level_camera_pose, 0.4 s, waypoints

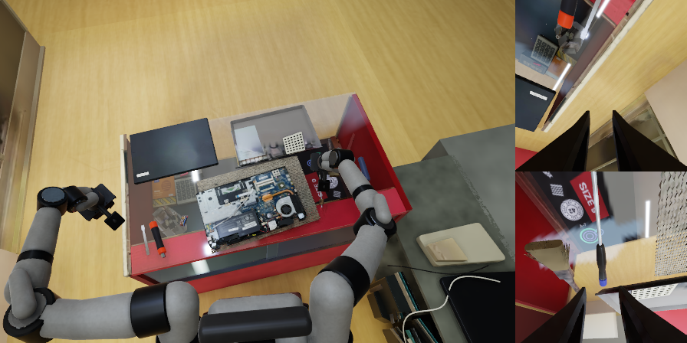R 230 1104 613, 3 91 42, -100 0 7, 34. L -516 949 367, -14 99 11, -64 -1 -77, 23. Camera 1162, -2 88 47, 100 2 0
R557776403503591542400500507034 L371737342486599511436499423023

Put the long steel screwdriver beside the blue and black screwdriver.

R557779404503590543400501505034 L371737342487599511436499423024
